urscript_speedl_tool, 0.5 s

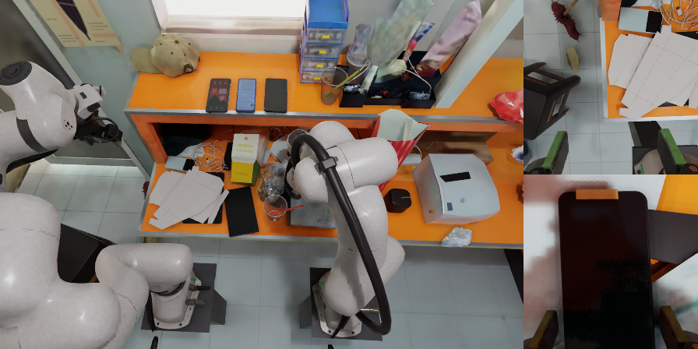R 186 1130 681, 20 94 28, 82 0 -57, 91. L -482 733 520, 1 98 20, 100 0 -4, 82. Camera 1156, -1 87 48, 100 1 0

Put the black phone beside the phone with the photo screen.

speedl(in_tool([-0.001, 0.000, 0.002, 0.00, 0.00, 0.00]), a=5) # right
rq_move(115) # right
speedl(in_tool([0.000, 0.000, 0.000, 0.00, 0.00, 0.00]), a=5) # left
rq_move(23) # left
